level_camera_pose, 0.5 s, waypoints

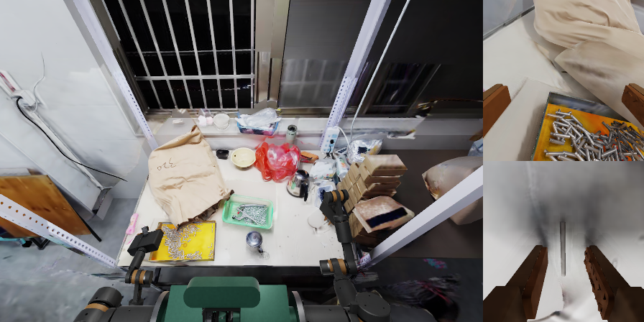R 452 1158 525, 0 100 -1, 51 -1 -86, 23. L -485 1078 469, -1 38 93, 96 -27 12, 72. Camera 1179, -2 76 64, 100 3 0
R613789381500600499551499414023 L379770367499538593596473512072

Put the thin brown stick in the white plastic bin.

R612791381499600501551501414022 L379769368499537593596473512072
